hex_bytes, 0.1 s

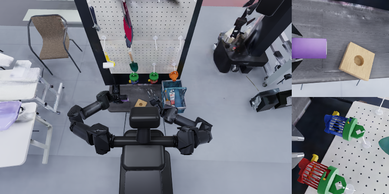R 34 1187 660, -34 17 93, 86 -35 37, 21. L -232 1350 669, 34 88 32, 2 33 -94, 30. Camera 1480, 0 89 46, 100 0 0

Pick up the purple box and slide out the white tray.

7E37B47E284F85975ACF289D7DF7DA86B85A8C3FFF
